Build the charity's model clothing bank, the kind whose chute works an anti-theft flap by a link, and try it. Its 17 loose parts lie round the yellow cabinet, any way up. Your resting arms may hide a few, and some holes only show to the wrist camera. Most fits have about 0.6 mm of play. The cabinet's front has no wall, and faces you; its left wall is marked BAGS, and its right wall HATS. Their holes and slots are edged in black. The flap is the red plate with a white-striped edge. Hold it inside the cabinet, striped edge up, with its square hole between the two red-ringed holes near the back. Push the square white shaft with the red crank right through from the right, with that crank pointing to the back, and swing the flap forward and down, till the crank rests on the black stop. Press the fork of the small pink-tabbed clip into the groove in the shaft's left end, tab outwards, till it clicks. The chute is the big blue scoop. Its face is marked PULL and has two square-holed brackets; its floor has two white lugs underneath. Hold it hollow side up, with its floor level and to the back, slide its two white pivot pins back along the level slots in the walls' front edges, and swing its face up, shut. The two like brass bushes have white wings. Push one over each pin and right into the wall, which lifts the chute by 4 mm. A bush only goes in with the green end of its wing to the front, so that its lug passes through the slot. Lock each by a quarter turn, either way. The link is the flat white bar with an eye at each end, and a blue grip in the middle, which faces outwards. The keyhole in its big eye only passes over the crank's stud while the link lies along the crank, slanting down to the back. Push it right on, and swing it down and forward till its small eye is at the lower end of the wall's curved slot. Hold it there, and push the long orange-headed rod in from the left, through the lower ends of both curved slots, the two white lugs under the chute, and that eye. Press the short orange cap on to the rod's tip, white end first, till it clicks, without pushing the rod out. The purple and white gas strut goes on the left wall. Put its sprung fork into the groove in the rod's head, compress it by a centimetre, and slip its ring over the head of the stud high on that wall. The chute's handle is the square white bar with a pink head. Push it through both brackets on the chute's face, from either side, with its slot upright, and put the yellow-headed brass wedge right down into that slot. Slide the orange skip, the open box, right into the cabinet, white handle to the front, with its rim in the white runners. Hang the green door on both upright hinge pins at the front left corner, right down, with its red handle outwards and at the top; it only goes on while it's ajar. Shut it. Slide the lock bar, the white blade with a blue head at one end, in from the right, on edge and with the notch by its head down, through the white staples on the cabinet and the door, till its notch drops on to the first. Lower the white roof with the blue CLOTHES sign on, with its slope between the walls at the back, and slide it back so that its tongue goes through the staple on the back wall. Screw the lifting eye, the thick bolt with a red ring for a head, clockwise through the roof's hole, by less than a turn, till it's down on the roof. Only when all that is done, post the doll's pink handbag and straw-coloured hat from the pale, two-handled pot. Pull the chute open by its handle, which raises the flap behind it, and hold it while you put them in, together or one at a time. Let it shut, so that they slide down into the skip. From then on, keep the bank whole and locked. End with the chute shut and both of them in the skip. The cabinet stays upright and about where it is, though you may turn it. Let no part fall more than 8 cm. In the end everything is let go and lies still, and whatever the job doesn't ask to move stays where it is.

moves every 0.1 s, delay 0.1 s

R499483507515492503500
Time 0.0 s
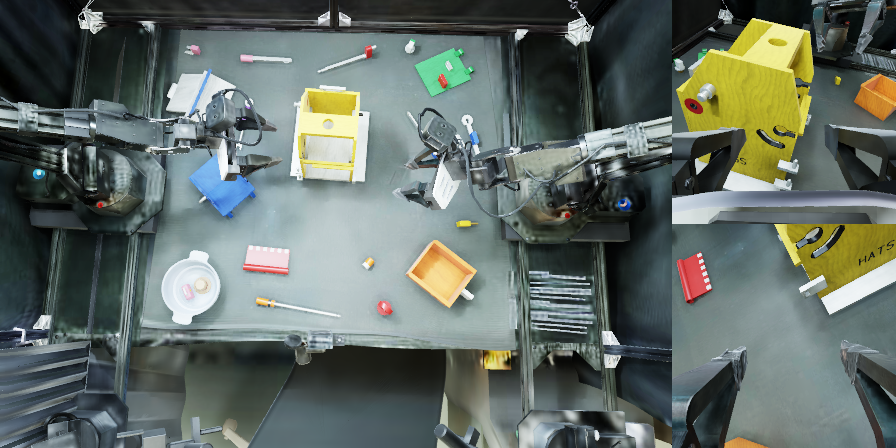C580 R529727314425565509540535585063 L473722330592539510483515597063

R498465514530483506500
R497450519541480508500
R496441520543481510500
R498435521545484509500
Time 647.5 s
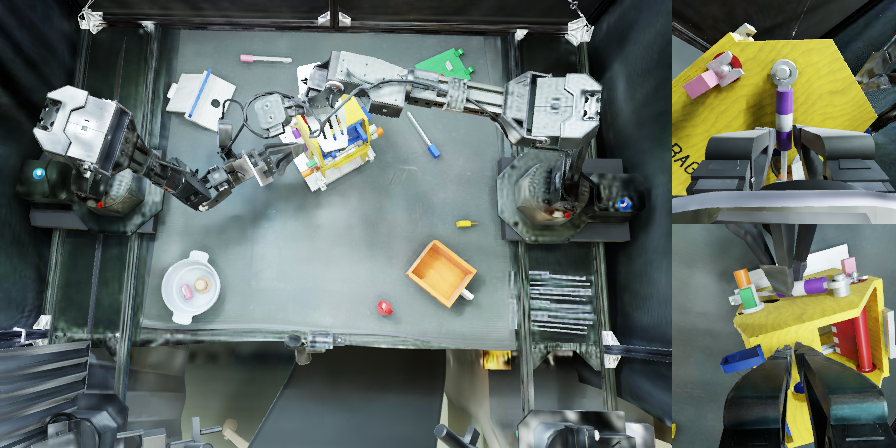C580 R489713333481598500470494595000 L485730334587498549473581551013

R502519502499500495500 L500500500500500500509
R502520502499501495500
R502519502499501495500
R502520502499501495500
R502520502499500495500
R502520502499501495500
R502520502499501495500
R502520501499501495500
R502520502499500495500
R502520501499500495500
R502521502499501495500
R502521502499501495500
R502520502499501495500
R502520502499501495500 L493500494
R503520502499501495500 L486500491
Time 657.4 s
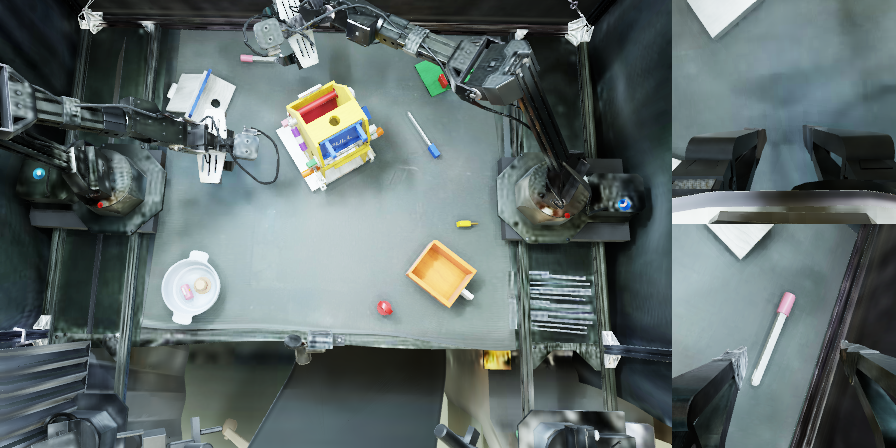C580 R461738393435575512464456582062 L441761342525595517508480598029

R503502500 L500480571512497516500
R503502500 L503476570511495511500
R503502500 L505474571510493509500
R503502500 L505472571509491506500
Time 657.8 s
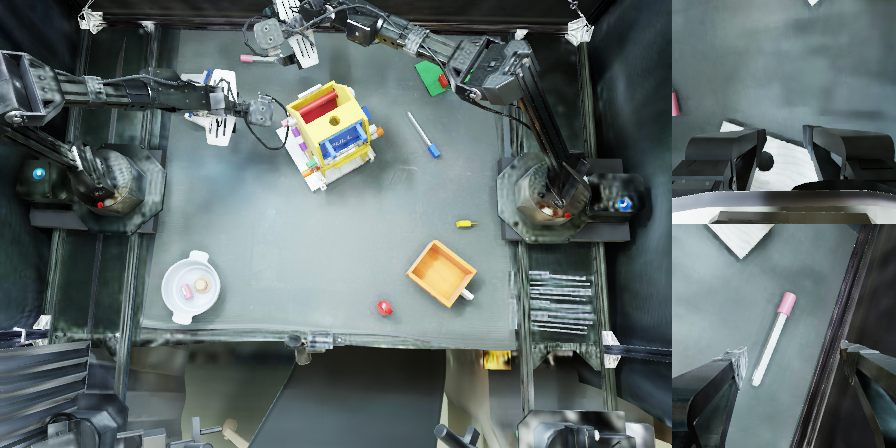C580 R461738393435575511464456583062 L440756365506595531511469594029

R503501500 L505470570509491504500
R503502500 L504473560508492502500
R503502500 L503476550507492500500
R503501500 L502483531504495499500
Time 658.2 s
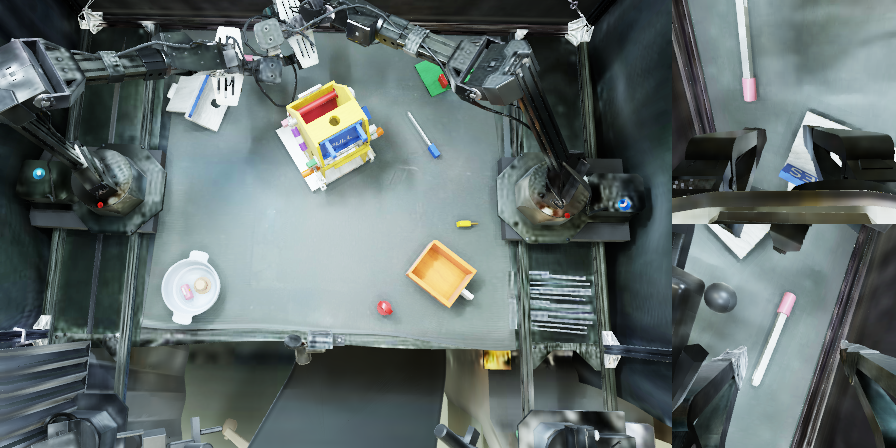C580 R461738393435575511464456583062 L441749385497592539505461592029

R502502499 L503488518503497499500
R503502499 L502491509
R503501500 L503492507
R503501501 L503493507
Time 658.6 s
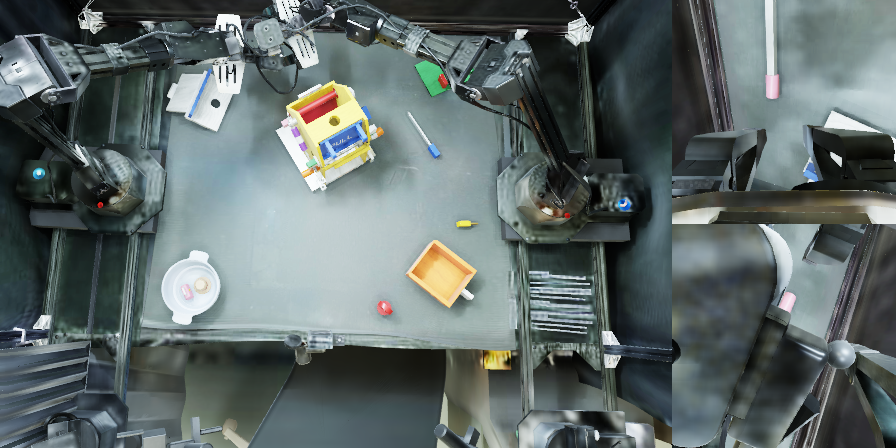C580 R461738393435575511464456583062 L441747390495591541503460591029

R503501500 L503492506
R503502500 L503493506
R502501500 L503493506
R503502500 L503492507
R503502500 L503492507
R503502500 L504492506
R503501500 L503493506
R503502500 L503492506
R502500500 L503492506
R503501500 L503492507
R503503500 L503493506
R503502501 L503493506
R503502500 L503492506
R503502500 L503493506
R503502500 L503492506
R503501500 L504492506501499498500
R503501500 L503492506
R502501500 L502493506
L502493507
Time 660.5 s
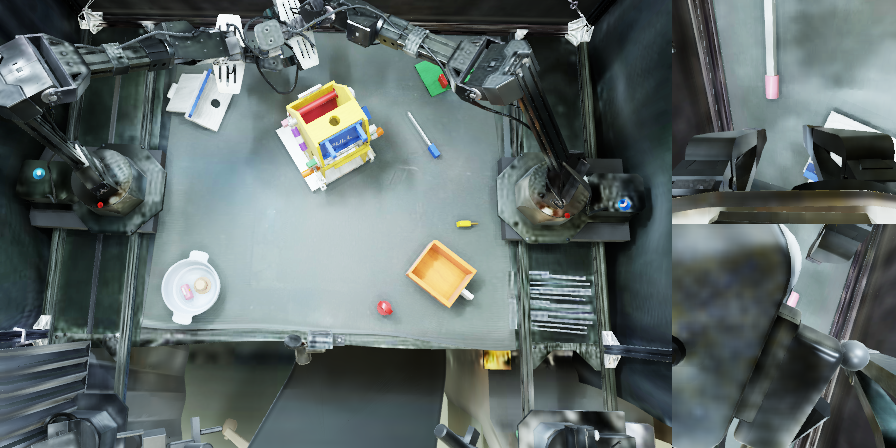C580 R461739393435575511464457583062 L441747390495591540504460592029

R501498499 L502492507502498498500
R501498500 L489491506502498498500
R501498500 L475490506
R501497500 L465488505
R500497501 L460487505502498498500
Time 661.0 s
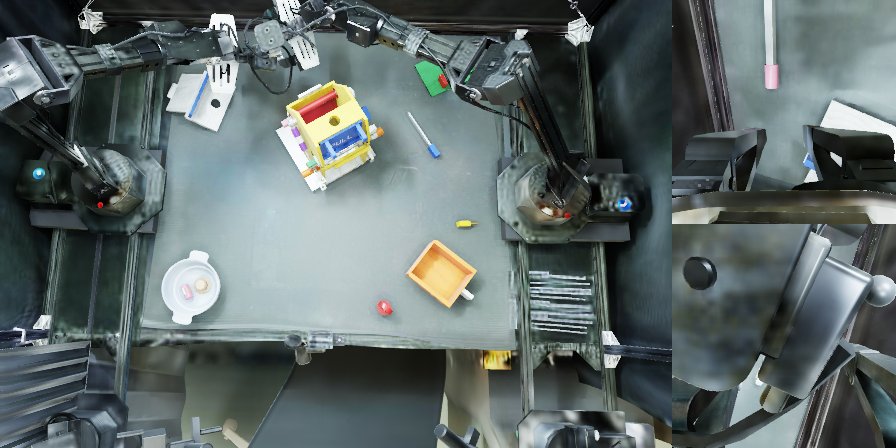C580 R461739393435575511464457583062 L436747390495591540504460591029

R500498501 L460487502
R501497500 L462486501
R501497500 L464487501
R501497500 L469488502
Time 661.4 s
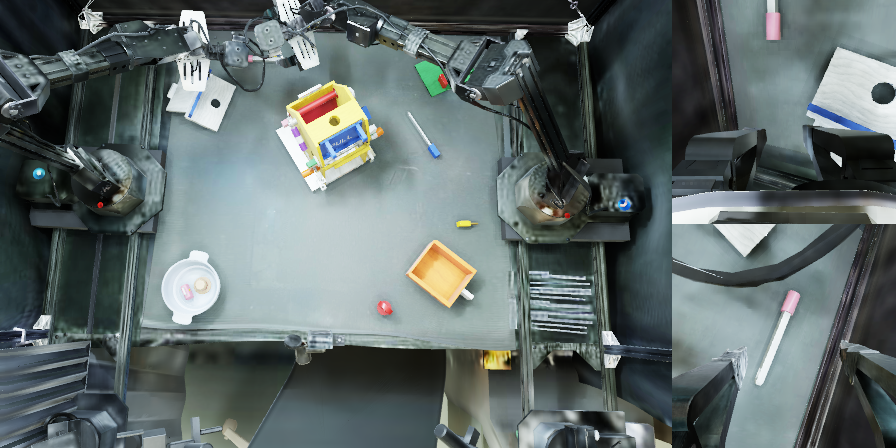C580 R461739393435575511464457583062 L423744389496591541503459591029

R501497500 L475489502
R501498500 L484491502
R501498500 L488492502
R500497501 L488493502
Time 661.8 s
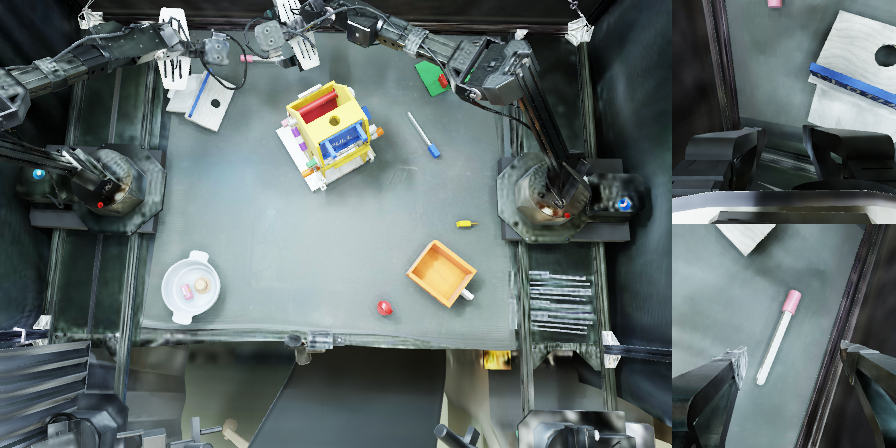C580 R462740392435576511464457583062 L415741389496591541503459591029

R500495501 L487493502
R499496500 L488494503
R500497501 L489494503
R500497501 L490494503
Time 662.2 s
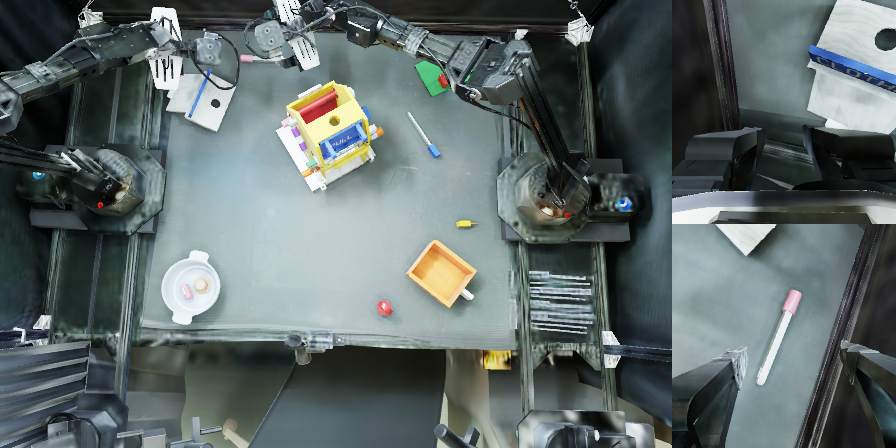C580 R462740392435576511464457583062 L411740389496591541503459591029

R499497500 L491493502
R500496501 L491494502
R500495501 L494495502
R500497501 L497496503
